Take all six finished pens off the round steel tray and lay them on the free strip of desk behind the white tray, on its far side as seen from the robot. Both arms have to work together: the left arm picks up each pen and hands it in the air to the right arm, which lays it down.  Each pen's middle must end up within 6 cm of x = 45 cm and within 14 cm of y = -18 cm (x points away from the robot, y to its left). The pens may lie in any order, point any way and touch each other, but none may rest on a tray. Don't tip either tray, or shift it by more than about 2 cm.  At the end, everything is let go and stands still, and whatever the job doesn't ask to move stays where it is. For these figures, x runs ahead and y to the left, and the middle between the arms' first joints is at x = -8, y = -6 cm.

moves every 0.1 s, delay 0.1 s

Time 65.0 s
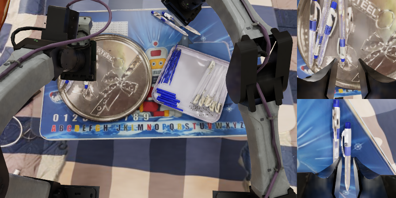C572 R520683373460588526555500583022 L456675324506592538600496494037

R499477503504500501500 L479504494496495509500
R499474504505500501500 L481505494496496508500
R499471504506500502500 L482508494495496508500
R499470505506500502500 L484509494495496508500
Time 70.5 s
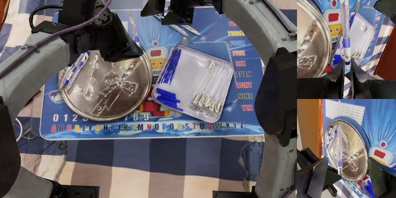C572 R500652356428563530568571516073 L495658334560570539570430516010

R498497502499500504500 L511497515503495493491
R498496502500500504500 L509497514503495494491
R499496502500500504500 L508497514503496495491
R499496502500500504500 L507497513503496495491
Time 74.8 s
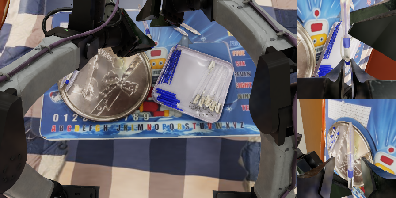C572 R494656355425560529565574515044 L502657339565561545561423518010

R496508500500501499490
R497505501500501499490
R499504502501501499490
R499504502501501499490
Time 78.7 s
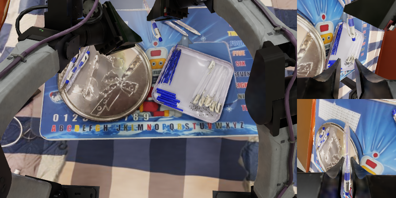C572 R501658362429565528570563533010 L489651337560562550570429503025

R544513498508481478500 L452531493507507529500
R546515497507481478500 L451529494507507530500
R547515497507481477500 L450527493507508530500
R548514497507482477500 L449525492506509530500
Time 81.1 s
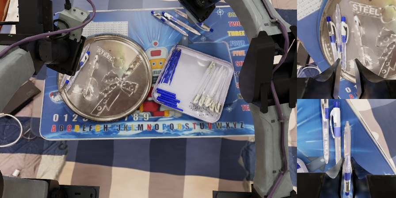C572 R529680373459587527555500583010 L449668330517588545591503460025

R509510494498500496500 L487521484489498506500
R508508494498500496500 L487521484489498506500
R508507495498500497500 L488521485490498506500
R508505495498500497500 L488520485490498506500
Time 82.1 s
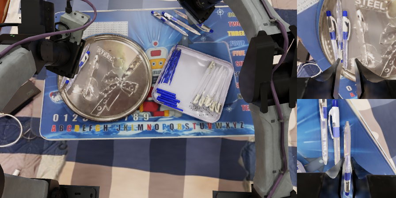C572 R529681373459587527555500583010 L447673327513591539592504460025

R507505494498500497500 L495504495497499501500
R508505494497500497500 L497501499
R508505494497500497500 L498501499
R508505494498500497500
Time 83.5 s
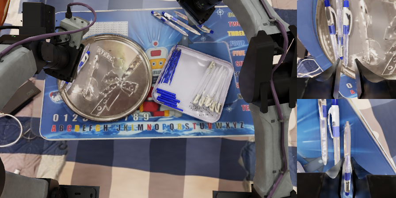C572 R530682373460588527555500583010 L446674325512592537592504461025

R504496497499500499510 L500500500
R504494498500500499507 L500501500499500501500
R504491499
R503488500502500500500 L500502499
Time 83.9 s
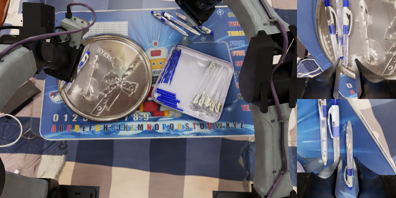C572 R530682373460588527555500583021 L445675325511593536592504461025

R502485501
R502483502503500500500 L501500501
R501480502504500500500 L501501500499501500500
R500478503504500501500
R500476504505500501500
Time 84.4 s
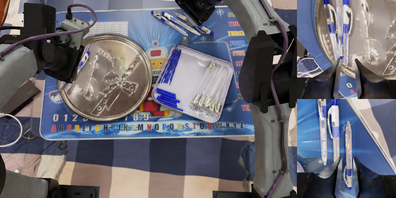C572 R530682373460587527555499583021 L445675324511593534592504461025

R500473503505500501500 L501502501499500500500
R500471504506500501500 L502503501499500500500
R500469503506500501500 L501505500498500500500
R500466503506500501500 L502505501
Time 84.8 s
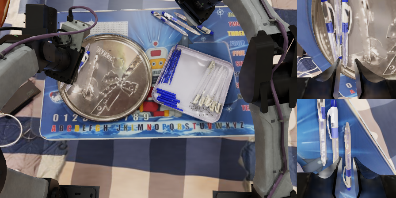C572 R530682374460587528555499583021 L445677324511594532592503461025

R500464502506500501500 L502505501498500500500
R501463502506500501500 L502505501
R501462502506500501500 L502506501498500500500
R501461502507500501500 L502505501
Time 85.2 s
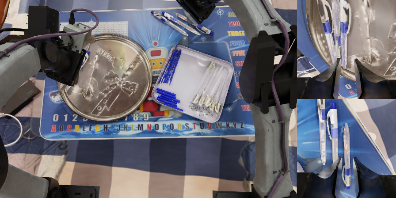C572 R529680374459587529555498583021 L445679323511595529592502461025

R501461502507500501500 L502505501498500500500
R501461502507500501500 L502505501
R501462501506500501500 L502506500498500500500
R501465501506500501500 L502505501
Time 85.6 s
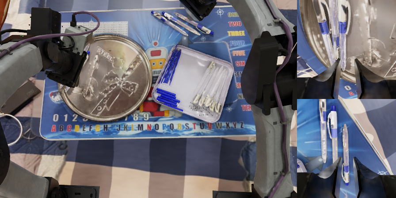C572 R529676375459585532555496583021 L445682322511596526592500461025

R501469500505500501500 L502506500498500500500
R501469500505500501500 L502507500
R501470500505500501500 L502506500498500500500
R501471500505500501500 L502507500498500500500
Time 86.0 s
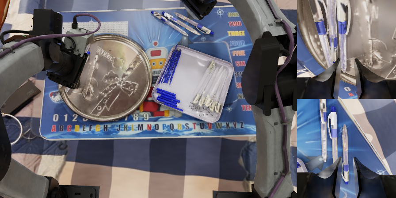C572 R529675375459585532555495583021 L445683321511596524592500461025

R501471500505500501500 L502510499497500500500
R500500500500500500500 L500500500500500500500
hold
L500499500
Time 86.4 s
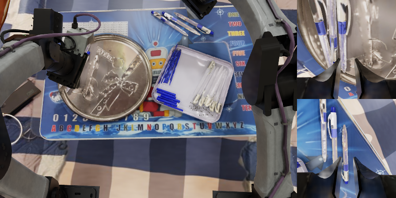C572 R529675375459585533555495583021 L445683321511597524592499461025

L500498500
hold
R504486493498502502540 L500501500500500500475
R508472487496505505540 L500502501501500500475
R508471486495505505538 L499503501501500501488
R501463480492508510514 L499503501500500501490
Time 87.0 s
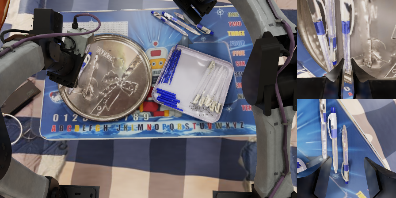C572 R529675374459585531557497582065 L445683321511597523592499461011

R498454478490512514508 L499503500500500500490
R491447477489515518500 L500503501501500500490
R485444476488516520500 L500503501
R481446476488517521500 L499488501
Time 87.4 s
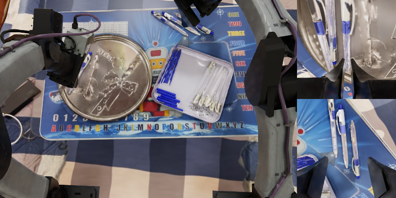C572 R528671370454585528565510576073 L445683321511597523592499461010

R479449475487516521500 L499473500
R483458477489513517500 L499470501
R483463477488512516500 L503458504502496495490
R481465476488512516500 L506450504502493490490
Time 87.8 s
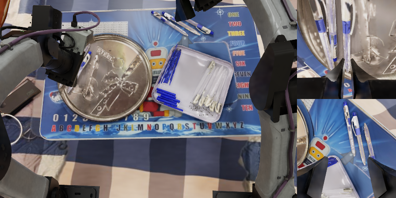C572 R522662366446579527573529562073 L445680321511597521592498461010

R484467479490510515500 L507453504502492489490
R482463480490511516500 L521455504501490484490
R479458482492513518500 L533459503500488481490
R481460485494510516500 L533466502499490482490
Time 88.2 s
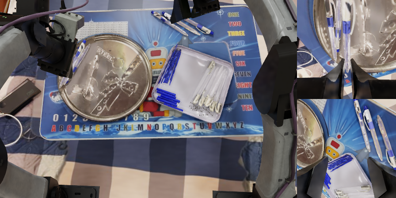C572 R519660361441577524577545546073 L447669324518595523595489469010

R478459485494511516500 L540471506500489481491
R474458487494511517500 L547475508500488479491
R476463486495509515500 L545479508501490481491
R473467489494510517500 L549480511501489480491
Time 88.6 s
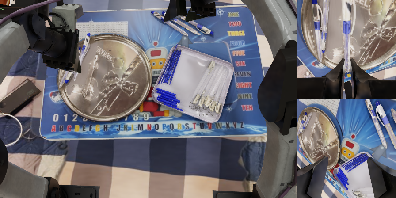C572 R514655357436573525576556532073 L456665324529593523595475480010

R470470492494511518500 L551480515501488479491
R474473494495510516500 L545481517503490481491
R469481500497508515500 L549482520504489479491
R465487506499507514500 L552483523503488478491
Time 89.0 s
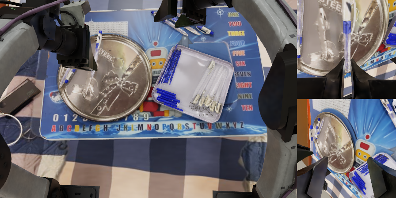C572 R507656355431568526573566518073 L466663326539589526592462491010

R469487506500505512500 L546485520503490480491
R478486504501503509500 L549487518502489479491
R488487502501501507500 L551488518501488478491
R496490501500500505500 L546490515501490480491
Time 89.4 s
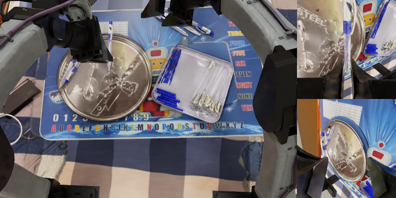C572 R500654357428563530569571514073 L477660331548582532586449501010

R497492498500500504500 L547490515501490480491
R498493498500499503500 L545489516501490480491
R498493498500499503500 L544488515501491480491
R498493497500499503500 L536489512502494484491
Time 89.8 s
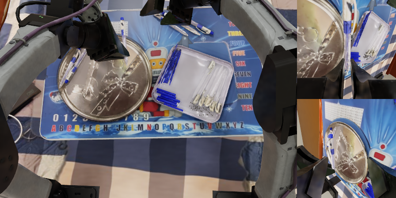C572 R500654357428563530568572514073 L487660334555575537578438511010

R498493497500499503500 L532488511503495485491
R498493497500499503500 L529488510503496486491
R498493497500498503500 L529489509503496487491
R498493497501498503500 L527490508502498488491
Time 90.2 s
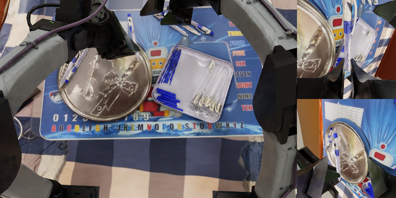C572 R500654357428563530568572513073 L493659337559570541571431516010

R499493497501498503500 L525491506502498489491
R499494498 L523491506503499489491
R499494498 L523490505503499490491
R499494498 L523490505503499490491
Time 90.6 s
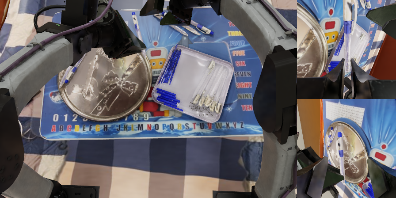C572 R499654357427562530568572514073 L496659338560567543567428519010

R499494498 L521490504503500491491
R499494498 L518492503503501492491
R499494498 L515493502503501493491
R500494498 L513493501503502494491
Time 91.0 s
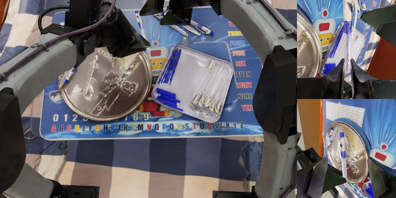C572 R499653357427562530567573514073 L498658340562565544564426520010

R500495498 L513493500503502495491
R500495498 L513493500503503495491
R500495498 L513493500503503495491
R500495499 L513493500503503495491
